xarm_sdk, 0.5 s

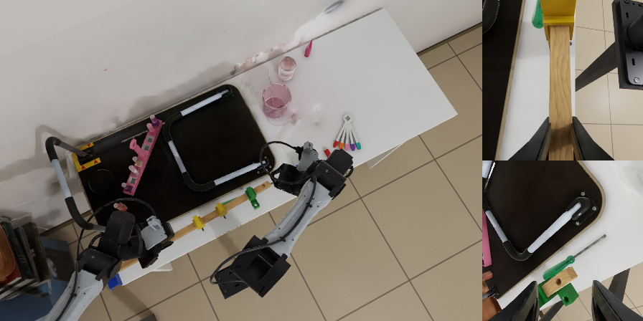R 182 -431 168, 50 26 -83, -56 -63 -54, 44. L 176 -77 113, -10 -66 -75, -98 -4 18, 16. Camera 15 -224 1249, 23 -12 -97, -45 -89 0
right.set_servo_cartesian([182.2, -431.2, 168.4, -147.0, -9.7, -47.7])
right.set_gripper_position(382)
left.set_servo_cartesian([175.8, -77.4, 113.2, 166.8, -39.8, -78.9])
left.set_gripper_position(139)

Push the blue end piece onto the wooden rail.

right.set_servo_cartesian([183.1, -452.7, 168.2, -159.8, 3.0, -67.1])
right.set_gripper_position(377)
left.set_gripper_position(0)
